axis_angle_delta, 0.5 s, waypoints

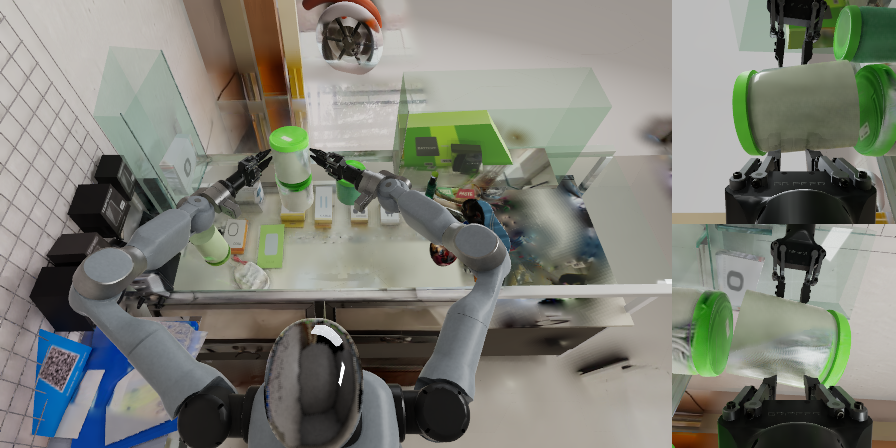R 761 48 230, 56 83 5, -9 0 100, 31. L 758 183 233, 78 -63 -5, -6 1 -100, 30. Camera -126 -41 1196, 54 2 -84, -1 -100 -2

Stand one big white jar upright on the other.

right position: -1.1 2.5 -1.0; rotation: 0.09 0.16 0.98 2.4; gripper: 3.0
left position: -0.6 -2.5 -0.9; rotation: -0.22 0.21 -0.95 2.6; gripper: 3.0
